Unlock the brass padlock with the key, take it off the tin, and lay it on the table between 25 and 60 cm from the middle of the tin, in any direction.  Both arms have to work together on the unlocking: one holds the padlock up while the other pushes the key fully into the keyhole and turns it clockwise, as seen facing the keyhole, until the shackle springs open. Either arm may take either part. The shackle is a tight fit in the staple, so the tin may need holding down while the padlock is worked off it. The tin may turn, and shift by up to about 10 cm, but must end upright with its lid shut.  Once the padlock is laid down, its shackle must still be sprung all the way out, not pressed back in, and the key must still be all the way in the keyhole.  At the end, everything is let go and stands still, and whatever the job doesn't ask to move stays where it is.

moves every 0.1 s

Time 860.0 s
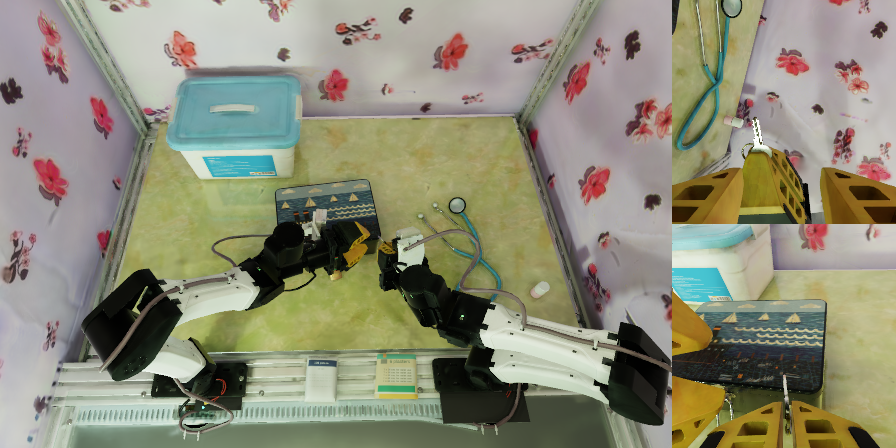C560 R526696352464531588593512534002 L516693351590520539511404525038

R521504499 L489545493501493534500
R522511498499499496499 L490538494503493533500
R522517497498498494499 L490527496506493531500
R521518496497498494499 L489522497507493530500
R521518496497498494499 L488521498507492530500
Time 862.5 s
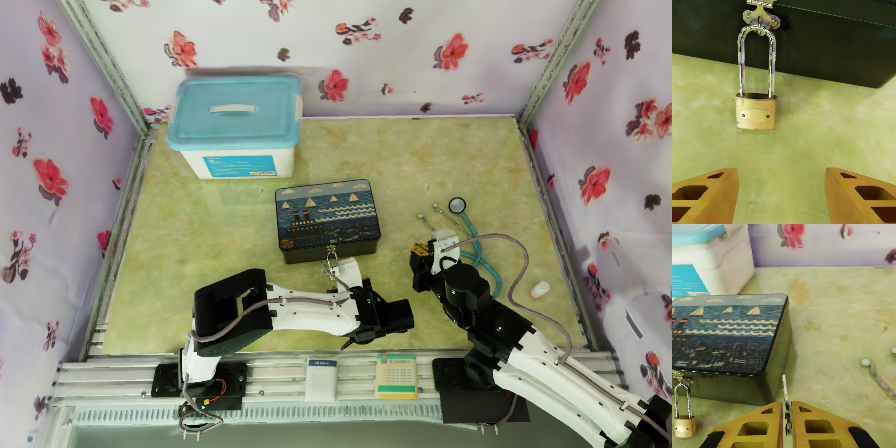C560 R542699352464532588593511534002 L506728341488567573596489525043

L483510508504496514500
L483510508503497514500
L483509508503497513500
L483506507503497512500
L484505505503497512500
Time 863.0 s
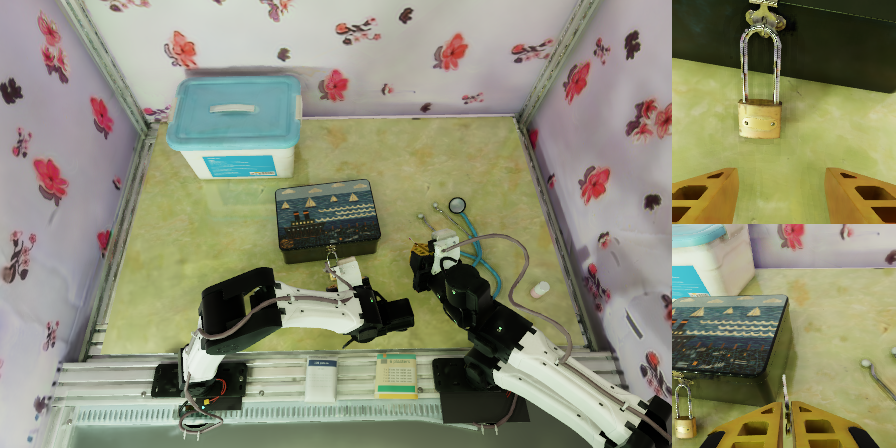C560 R542699352464532588593511534002 L505730342485566574596492527043

L485505504502498511500
L486504503502498511500
L485503503502498511500
L485503503502498511500
L486503502501498510500
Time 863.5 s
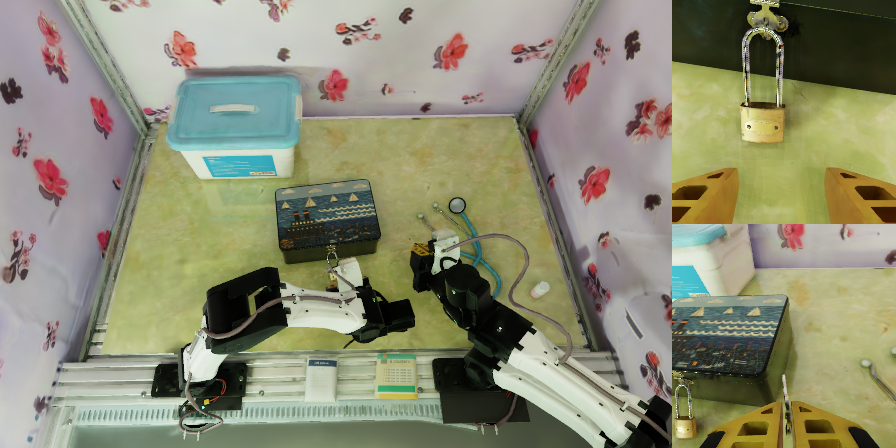C560 R542699352464532588593511534002 L504731343482564575596496527043

L488501501501498508500
L491500500500499505500
L494499499
L496500499
L498500499
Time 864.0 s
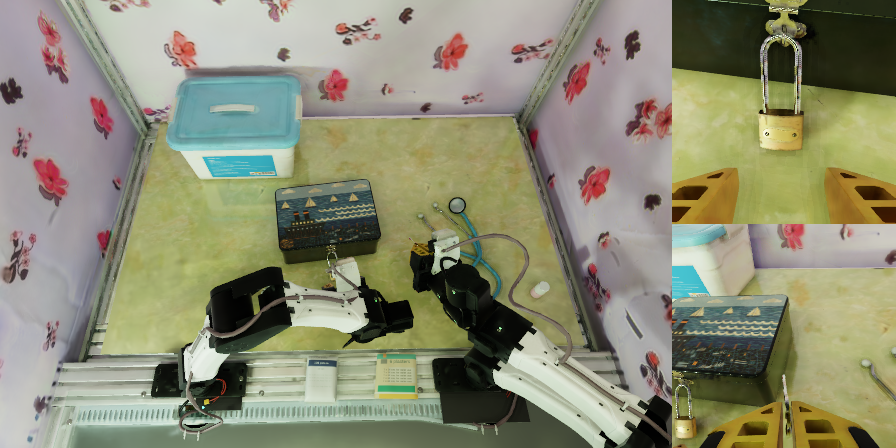C560 R542699352464532588593511534002 L502731343477562575596501528043

hold
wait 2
L498504505500501498500
L497507510501502498500
L496510514501503497500
L501507515502504495500
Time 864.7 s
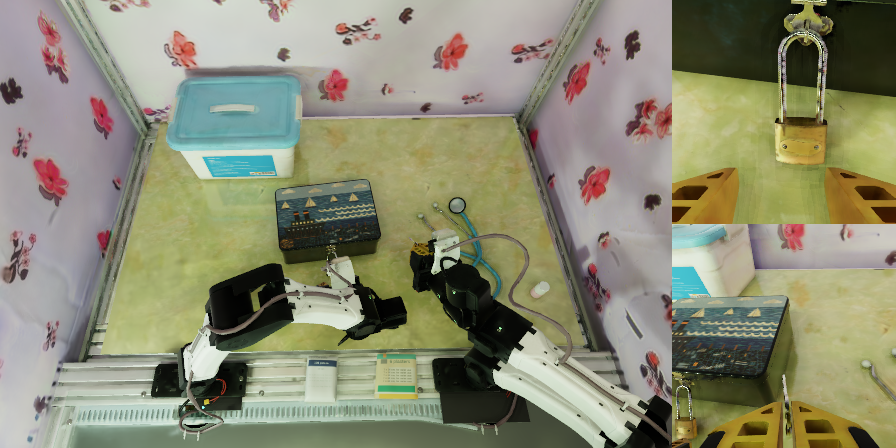C560 R542699352464532588593511534002 L498735346475562574596504529043

L506502513502505493500
L510498511502505492500
L510496510502504493500
L509497510502503494500
L507499509502502494500
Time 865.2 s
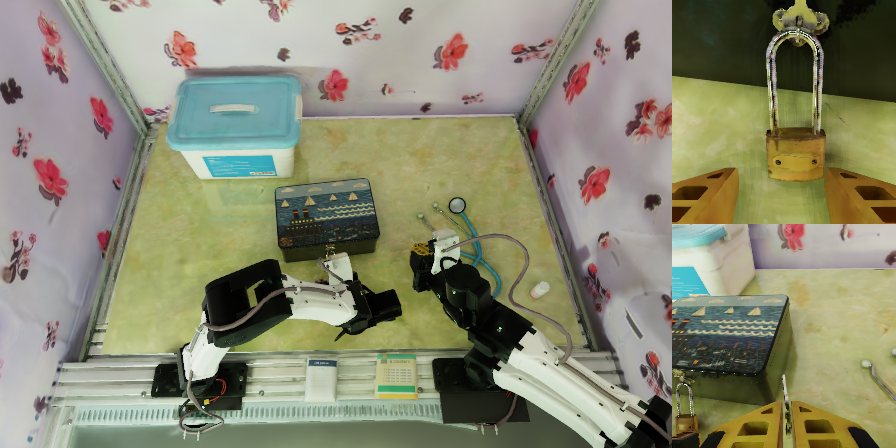C560 R542699352464532588593511534002 L498737349478562575596502527043

L505500509501502495500
L506501508501502495500
L506499506501502496500
L507499503501502496500
L507499501501503496500
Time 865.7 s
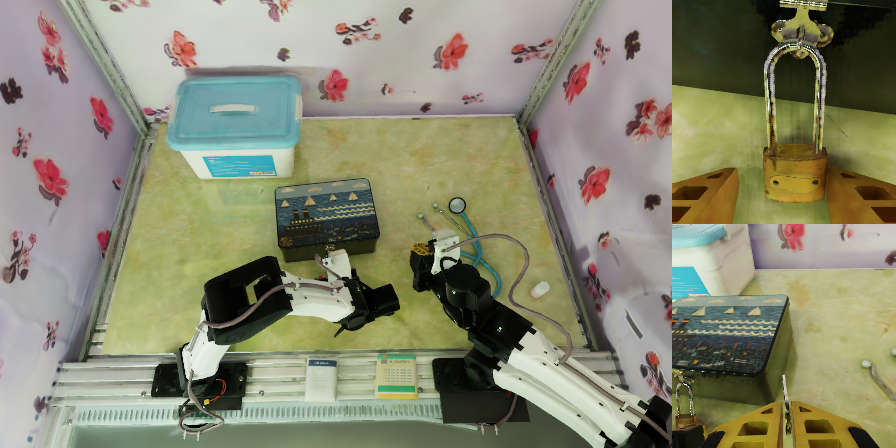C560 R542699352464532588593511534002 L498737351478562575596501527043

L507499501501502496500
L506499501501502496500
L507498501501502496485
L506498500501502497485
L505497500500502497492
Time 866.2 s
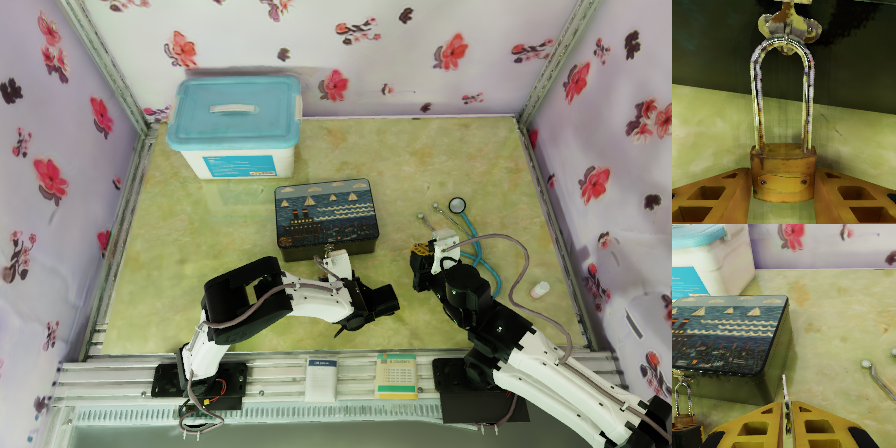C560 R542699352464532588593511534002 L498738351480562576597499526029

L503497500
L503497500
L503497500
L503497500500500499471
L502498500500500499471
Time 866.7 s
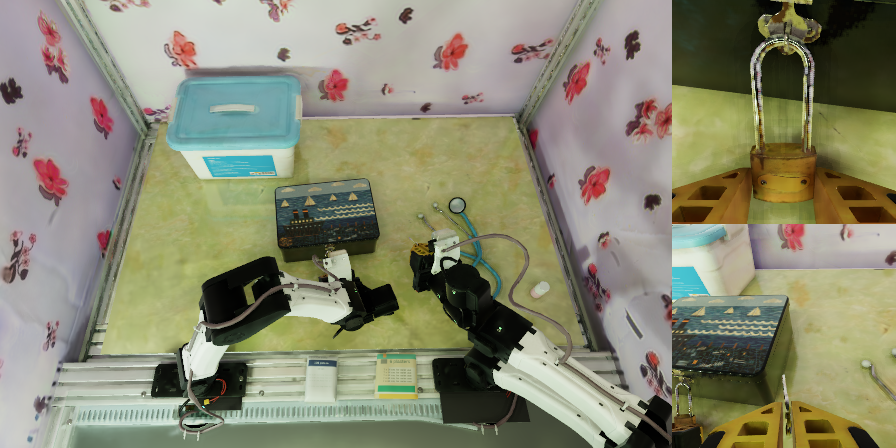C560 R542699352464532588593511534002 L498738351481563576597499525029

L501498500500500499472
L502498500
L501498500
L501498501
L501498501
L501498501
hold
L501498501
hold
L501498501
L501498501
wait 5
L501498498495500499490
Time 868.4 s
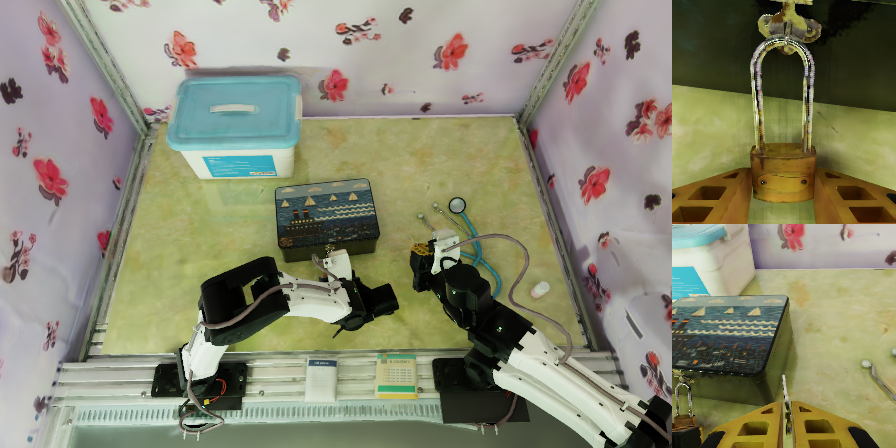C560 R542699352464532588593511534002 L499737351482563575597498524029

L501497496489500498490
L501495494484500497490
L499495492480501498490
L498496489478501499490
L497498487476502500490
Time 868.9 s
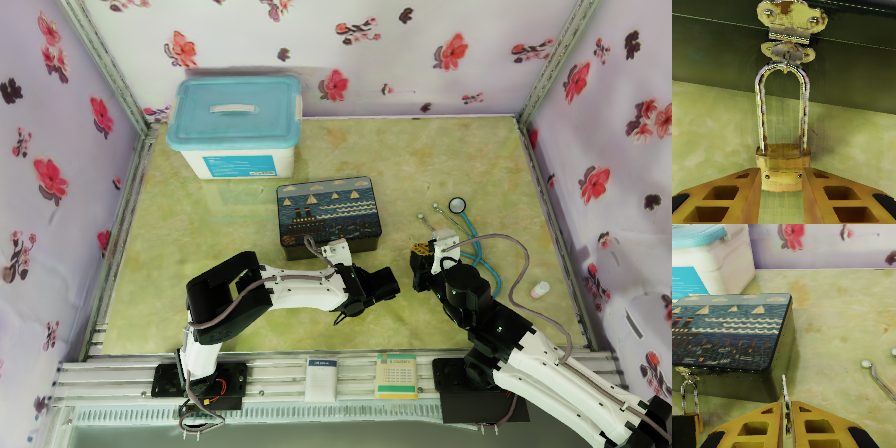C560 R542699352464532588593511534002 L501732352488574566596493526010

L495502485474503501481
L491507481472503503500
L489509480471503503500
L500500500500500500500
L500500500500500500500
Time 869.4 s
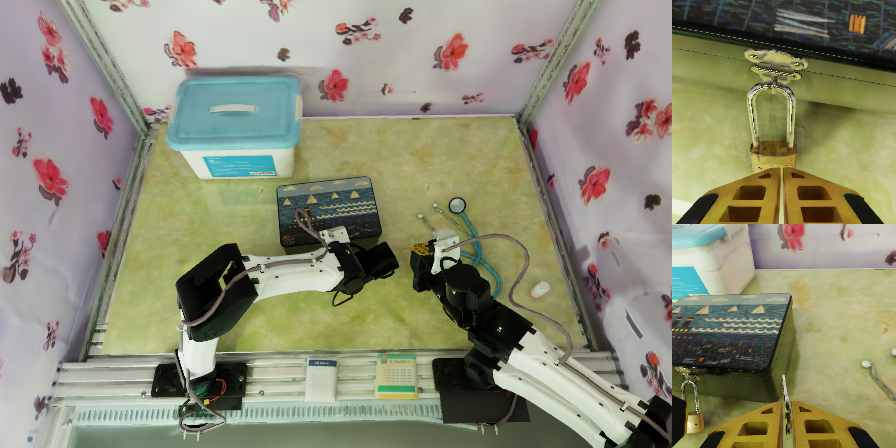C560 R542699352464532588593511534002 L502728353491584554596493527000

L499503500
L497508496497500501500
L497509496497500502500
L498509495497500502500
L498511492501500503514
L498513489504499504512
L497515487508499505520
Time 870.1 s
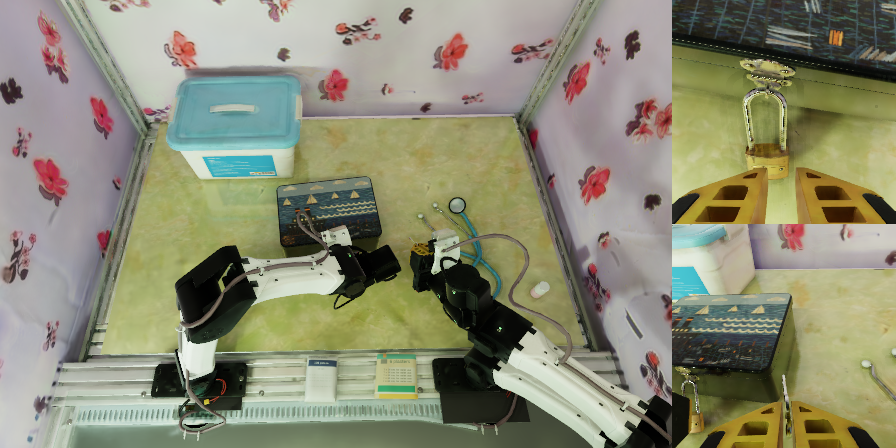C560 R542699352464532588593511534002 L503726353491581557596492526013

L495518485509498506511
L493520487510497507517
L493521489511496507512
L492524489511496508518
L490527488511496510513
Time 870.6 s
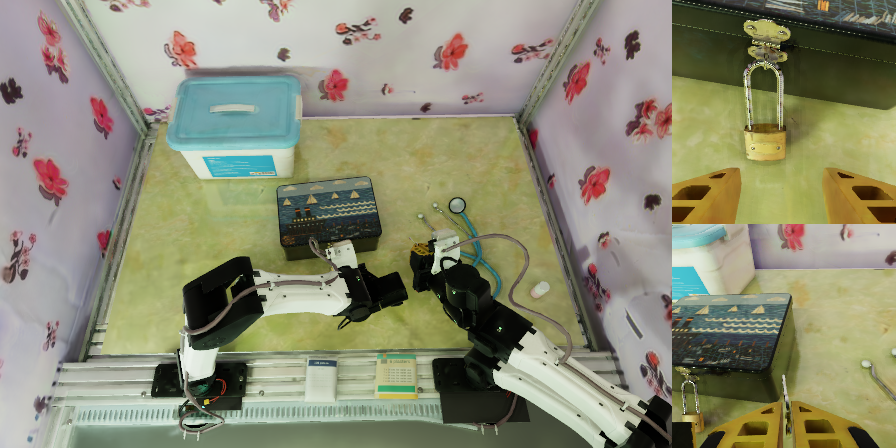C560 R542699352464532588593511534002 L504727348489571570596490525043

L488528494507497509506
L487527501505497507500
L486526506502497506500
L488527506501498506500
L487527505500498507500
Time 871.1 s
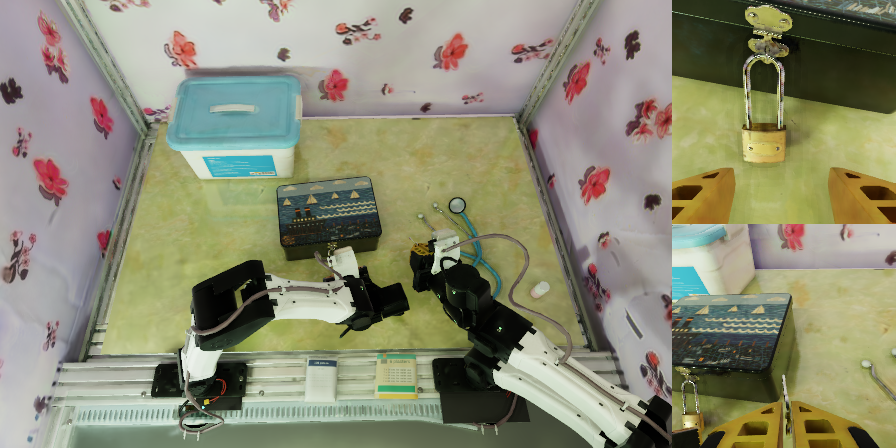C560 R542699352464532588593511534002 L504729348487565575596489526047

L486528505500499508500
L487528504499499508500
L487528504499500508500
L487526502498500508500
L487525500498500509500
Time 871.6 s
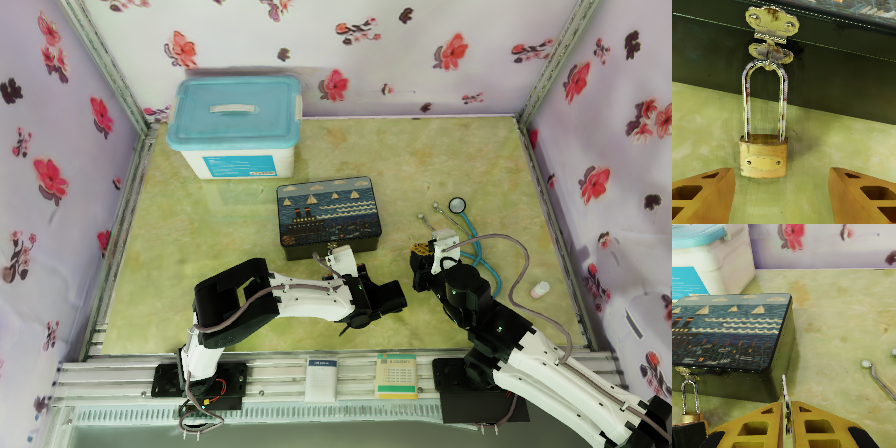C560 R542699352464532588593511534002 L504731351487564576595488527047

L488524499498500509500
L488524498497500509500
L488523498497500508500
L488522498497500508500
L489519498498500507500
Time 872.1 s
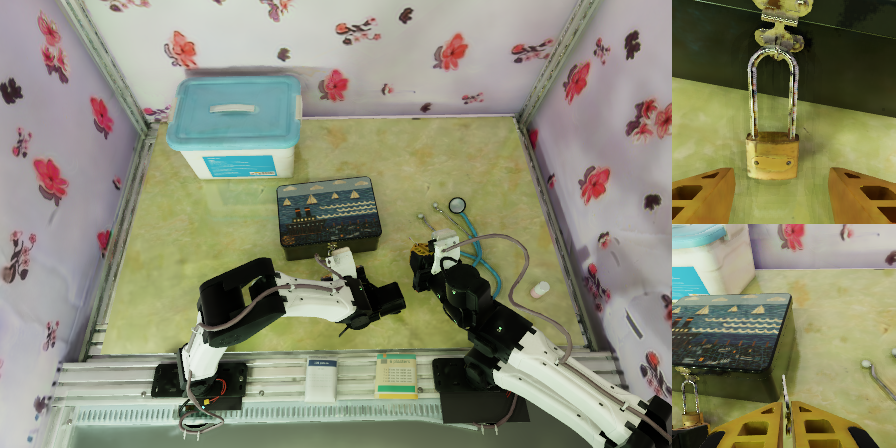C560 R542699352464532588593511534002 L502734350484564575596492528047

L493512498498500505500
L497505499
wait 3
L499499502
L499498504500501500500
L499497505
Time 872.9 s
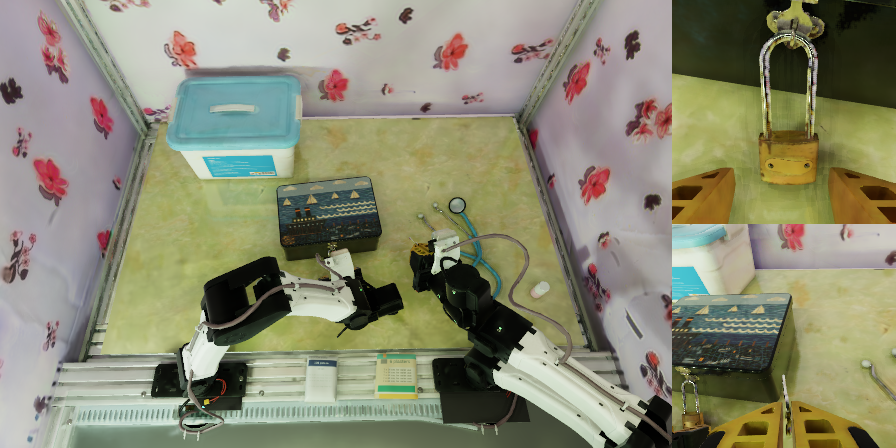C560 R542699352464532588593511534002 L500737351481564575596496527047

L500497505501501498500
L502496506501501498494
L503496506501501497494
L503495507501500497495
L503496507501500497500
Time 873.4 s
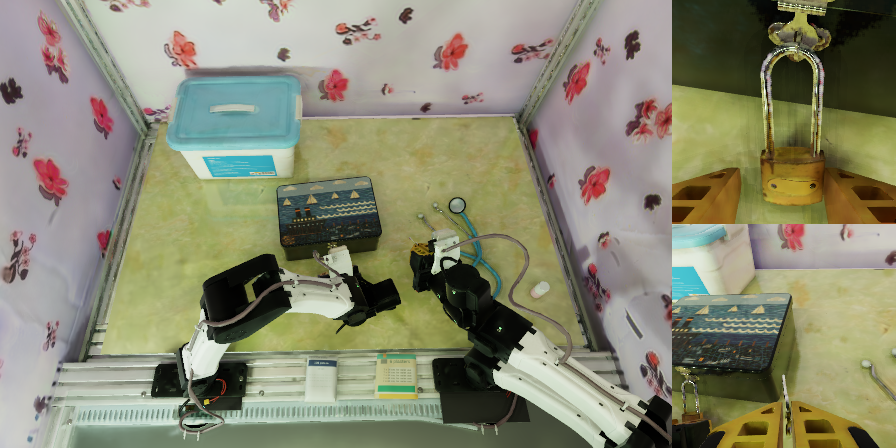C560 R542699352464532588593511534002 L499737353481564575596497527040

L503496505501500497500
L504496503501501497500
L504496501
L503496500
L503496500
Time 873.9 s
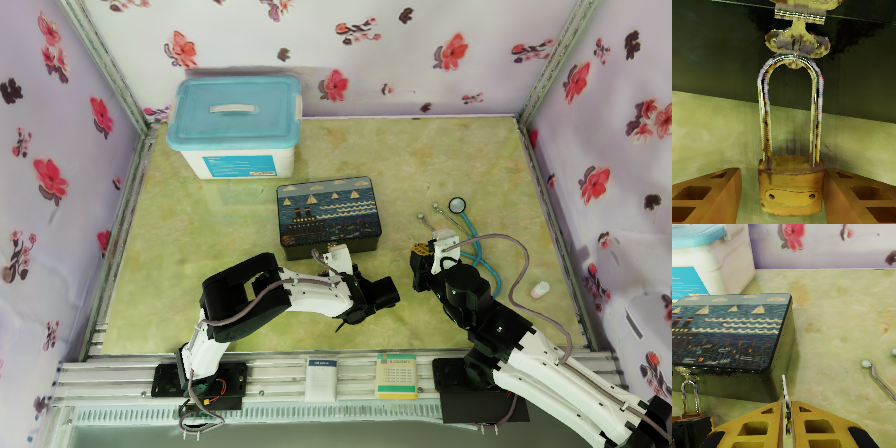C560 R542699352464532588593511534002 L499737354481564575596497527040

L503496500
L503495500
L503495500
L503495500
L502495500
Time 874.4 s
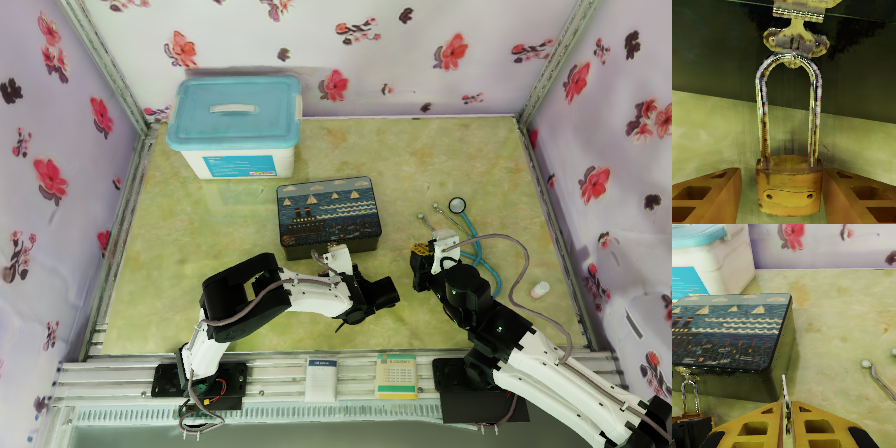C560 R542699352464532588593511534002 L500737354482563575596496527040

L502495500
L502497500
L501499499
hold
hold
L501501500500500500494
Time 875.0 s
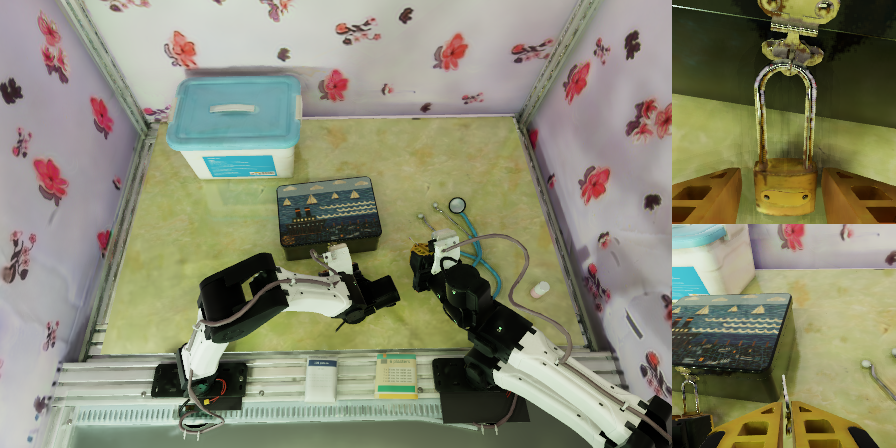C560 R542699352464532588593511534002 L500736354483563575596494527038

L502501499500500500494
L502501499500500500490
L502501500500500500492
hold
hold
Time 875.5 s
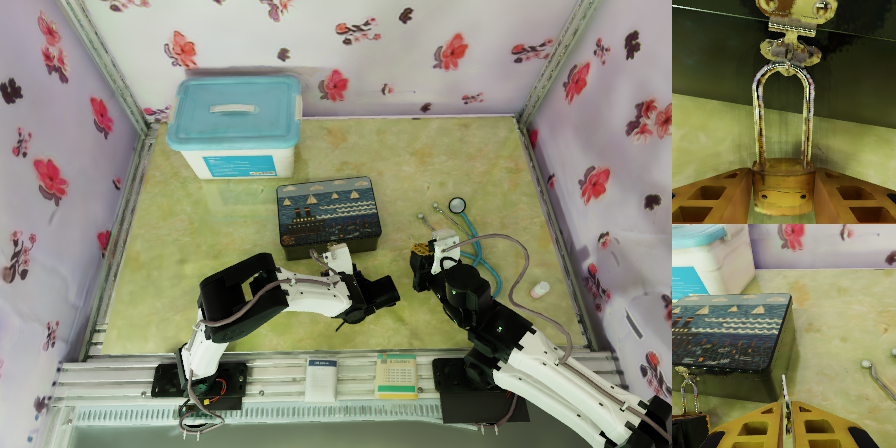C560 R542699352464532588593511534002 L500736354483563576596494527029

hold
hold
L501501500500499500471
L501501500500499500471
L501501500500500500472
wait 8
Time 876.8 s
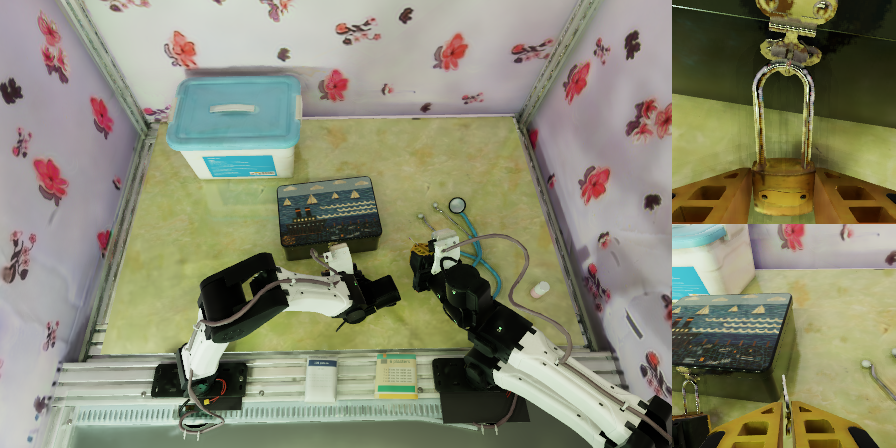C560 R542699352464532588593511534002 L500736354483563575596494527029

L498502497497500501490
L496504494494501502490
L496504492490501502490
L495505490487502502490
L495504488483502501490
L495503486481502500490
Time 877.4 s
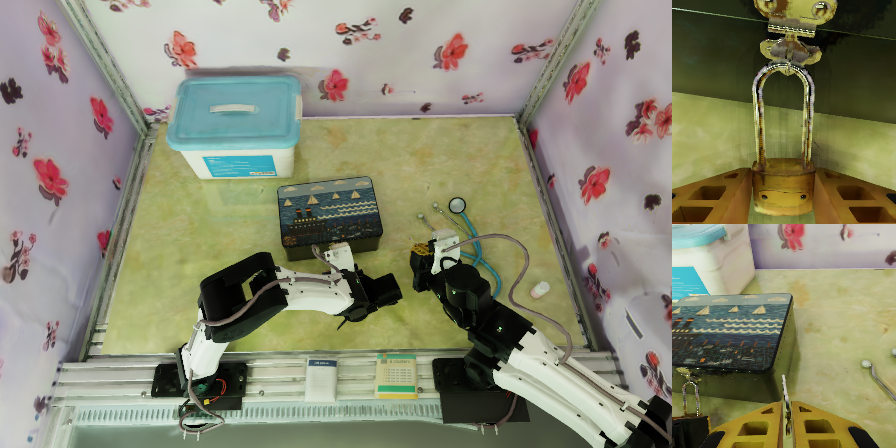C560 R542699352464532588593511534002 L501736354483567572596496527029

L494501485478502500490
L495500484477502499490
L495499484476502499490
L494498484476503499490
L494498484476503498490
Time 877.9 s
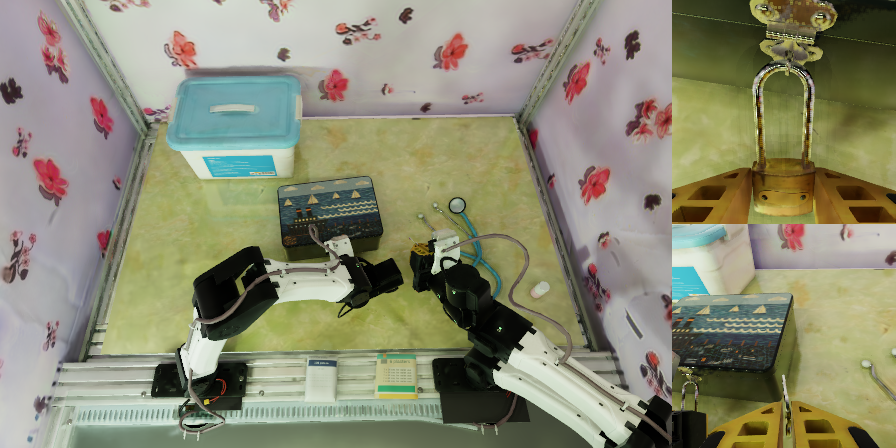C560 R542699352464532588593511534002 L501734352484580559596498528029

L494497483476503498490
L494497483476503498490
L493496483476503499490
L493496483476503498490
L493495483476503498490
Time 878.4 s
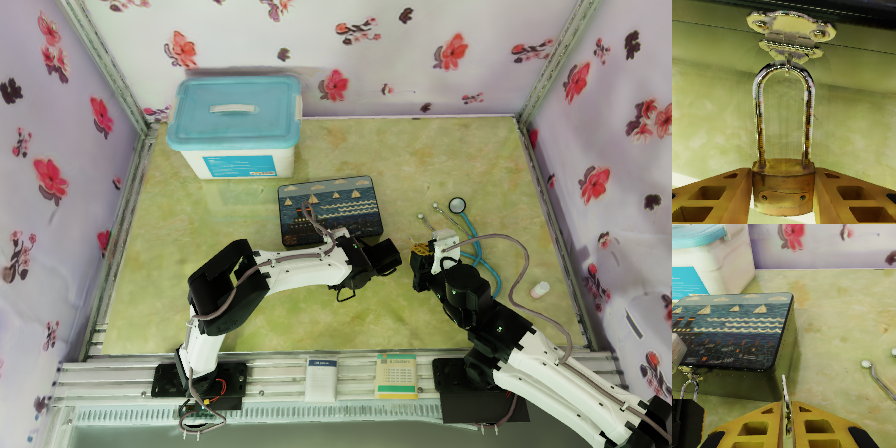C560 R542699352464532588593511534002 L502732351487590542596501529029

L493495483476504498490
L493494483476504498490
R495502496502498493499 L493495483476504499490
R490505491505496486499 L493494483477504499490
R487507488507495479499 L493494484478504499490
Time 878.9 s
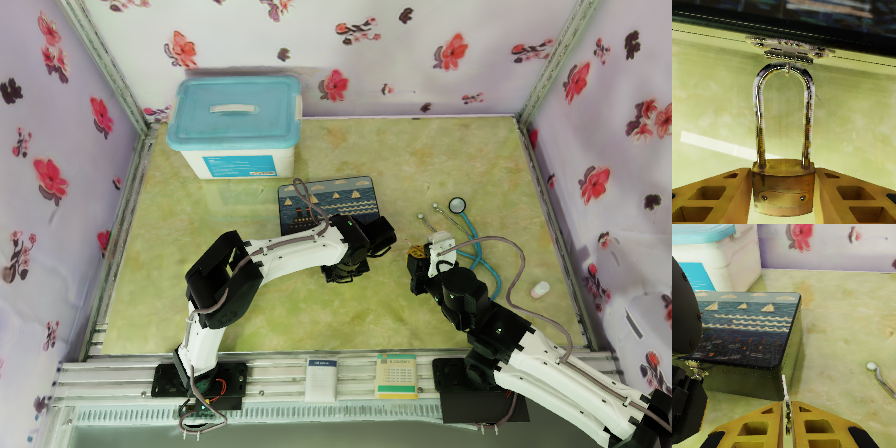C560 R539698350461531587592506539002 L502729349492597521596502528029

R489511489508496475499 L493494485478503499490
R493512492509499473499 L494494485478503499490
R495511492510499473499 L494493486478503499490
R495509492511499473499 L493493486479503499490
R495507492512499473499 L493492486479503499490
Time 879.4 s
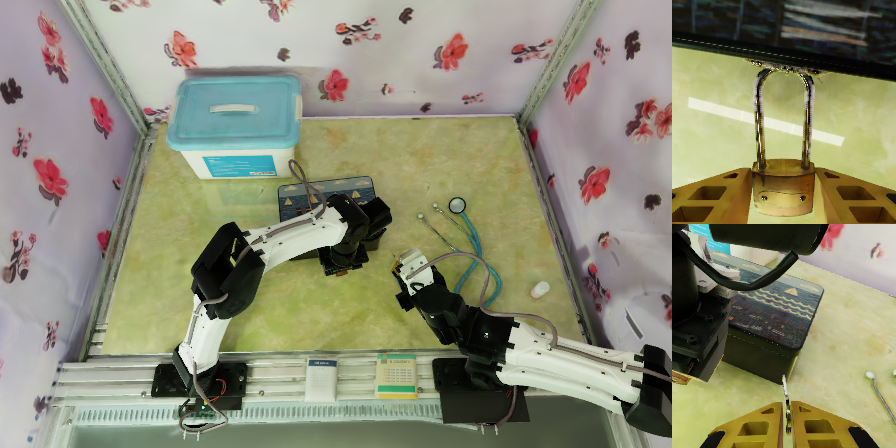C560 R532703344462534586585475547002 L502726349495600502596505527029

R494507492512499473499 L493492487479503499490
R493506493512499474499 L493491488479502499490
R493504493512499475499 L494492491480502498490
R492501493513499476499 L495492492481502498490
R491498492513498476499 L496493493484502497490
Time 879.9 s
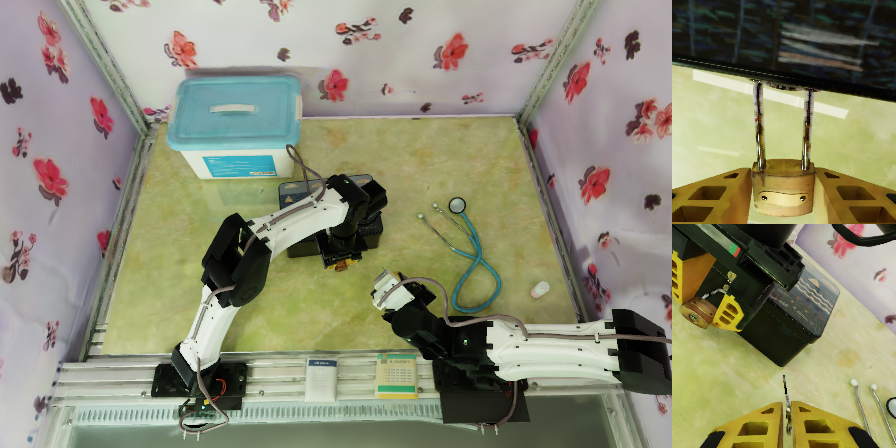C560 R528709338467536587567444548002 L502724351496599486596507526029

R489495492513498477499 L496494493486502497490
R487493493513498478499 L496495492488502498490
R486494494513498478499 L497496493490502498490
R483496496512497477499 L497497492491502498490
R480498498512497477499 L497498491492501498490
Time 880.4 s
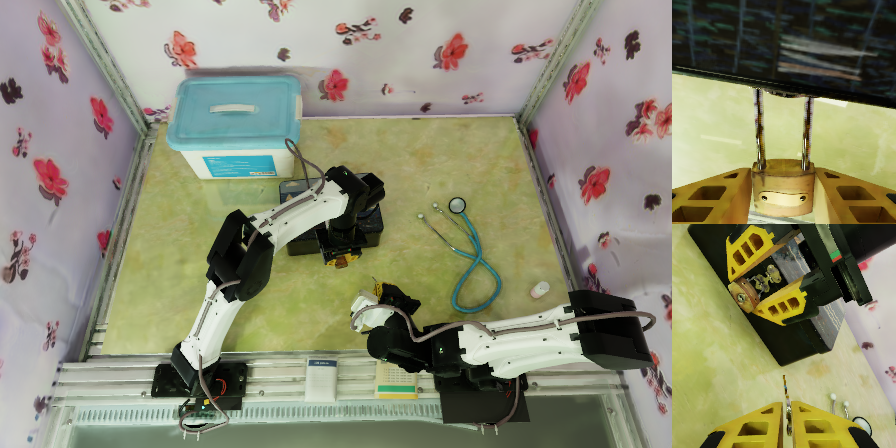C560 R521712334471535589543421545002 L502723352498598481597507525029

R477498500512497477499 L497498491493501499490
R475499500513496477499 L497498491493501499490
R474499499513495476499 L497498491493501499490
R473499499513495476499 L497498491493501499490
R481496500510497483499 L497498491494501499490
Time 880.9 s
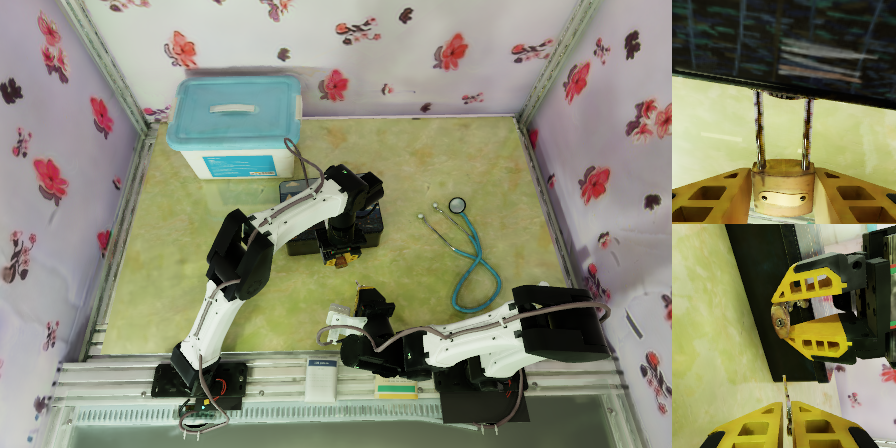C560 R512715334474533591514408537002 L502723352499598479597506524029

R483496500509497484499 L497499492495501500490
R484496499509498485499 L498499493496500500490
R483499499509497484499 L498500494497500501490
R488499499507498487499 L498500496
R494498503506500491499 L499501498
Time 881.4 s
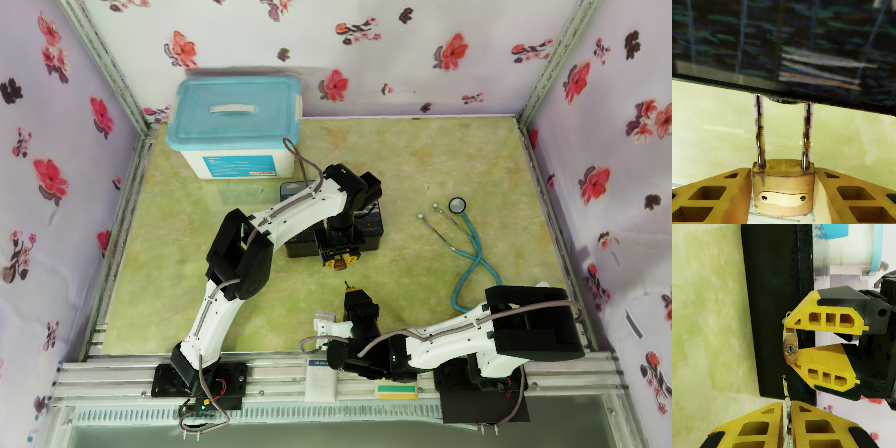C560 R507716334474531591499405532002 L501722350499597475597507523029

R495497506505501495499
R495499508504501496499
R496500509503501497499
R498502511503502497499
R499504511502502496499
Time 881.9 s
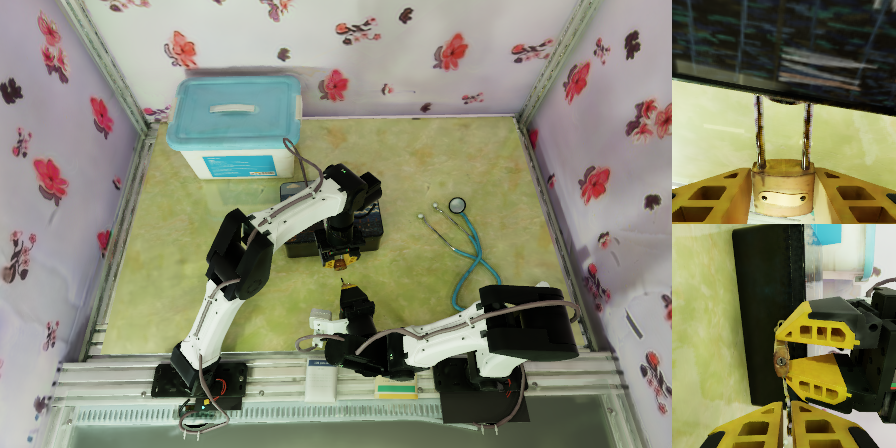C560 R505715335473528592499404529002 L501722350499597475597507523029

R500506508502501496499
R501506505501500495499
R501506503500500496499
R503507503500500495499
R504508503500501495499
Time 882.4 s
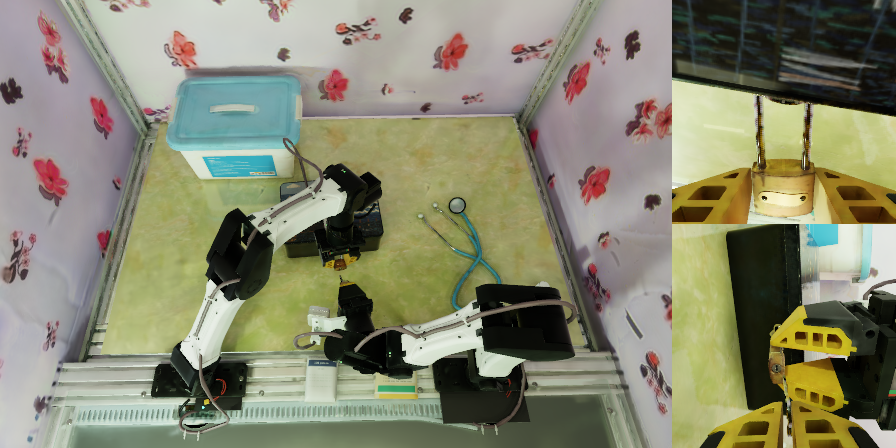C560 R504715337473527592499404528002 L501722350499597475597507523029

R504508503500501495499
R503507502500501495499
R503505501500500496499
R502503500
R502502500
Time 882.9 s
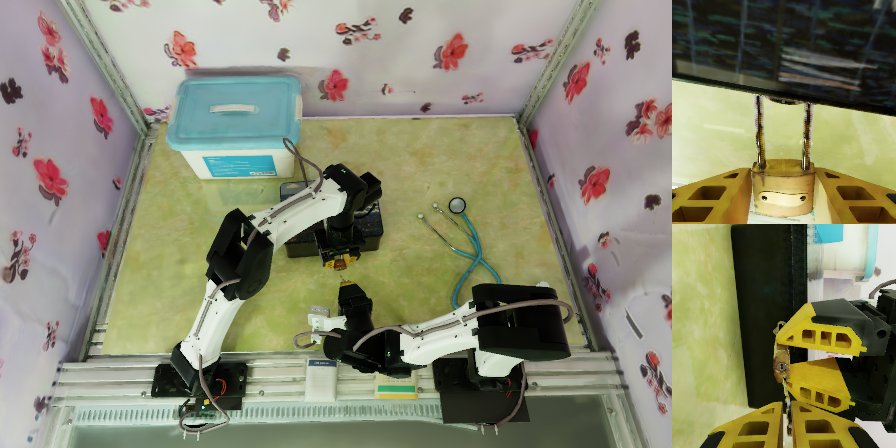C560 R504716337474528593497404528002 L501722350499597475597507523029

R502502500
R502502500
R502502500
hold
hold
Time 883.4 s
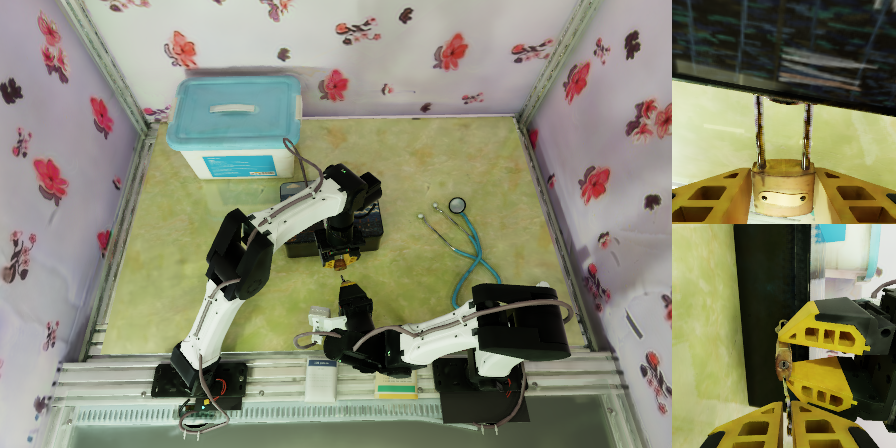C560 R505717337475528592495404528002 L501722350499597475597507523029

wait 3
R500500502500501502499
R500500504501501503499
R500500506501502504499
R498499507501501505499
R495497507501501506499
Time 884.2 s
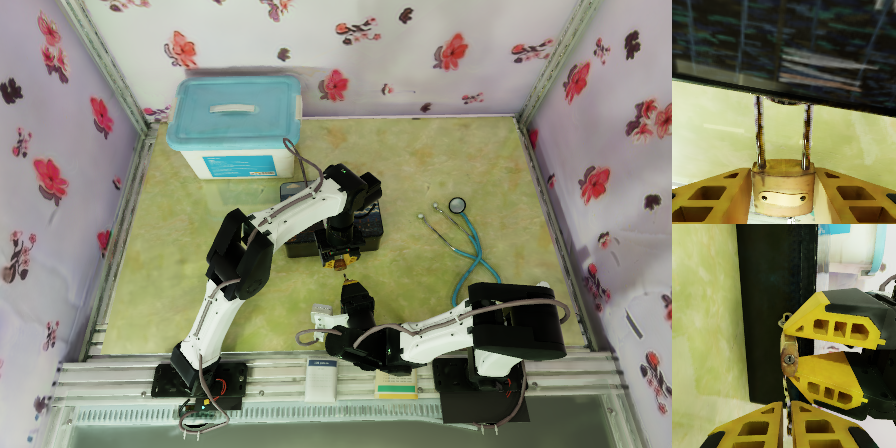C560 R506718339477528593494404528002 L501722350499597475597507524029

R494497507501500506499
R493497504500500505499
R494496502500499505499
R494495500500499505499
R494495500501500505499
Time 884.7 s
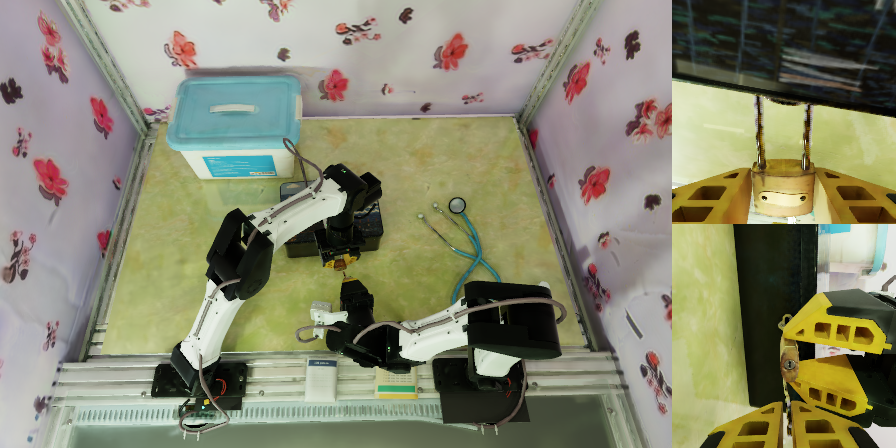C560 R506719340477528593495404528002 L501722350499597475597507524029

R495495500501500505499
R496495500501500505499
R496495500500500504499
R498497500
R499498500
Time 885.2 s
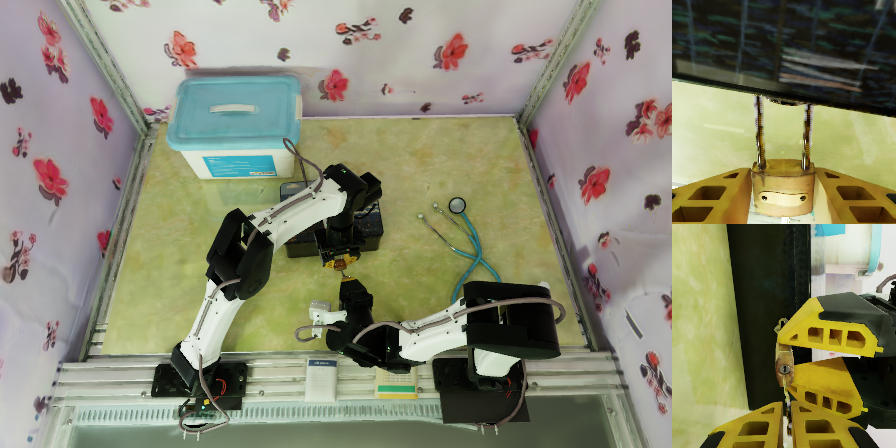C560 R505718340476527593498404528002 L501722350499597475597507524029

R499498500
R499498500
R499498500
R499498500
R499498500
R499498500
R499498500
R499498500
R499498500
R499498500
R499498500
R499498500
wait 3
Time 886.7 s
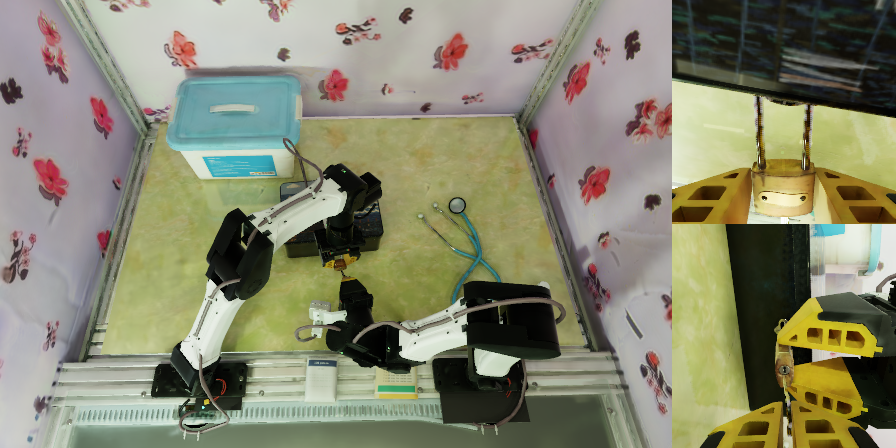C560 R505718340476527593499404528002 L501722350499597475597507524029

hold
hold
hold
hold
hold
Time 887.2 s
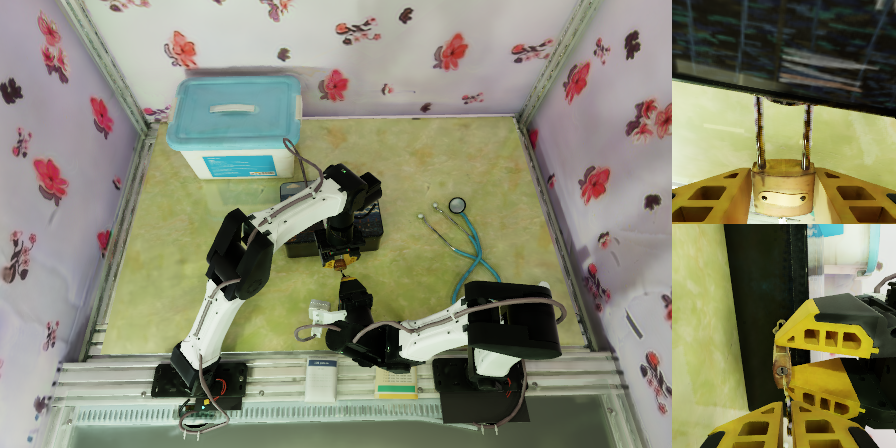C560 R505717340475527593499404528002 L501722350499597475597507524029

R500501501
R499501503
R499502504
R499502505
R498502506
R497503506
R497504506
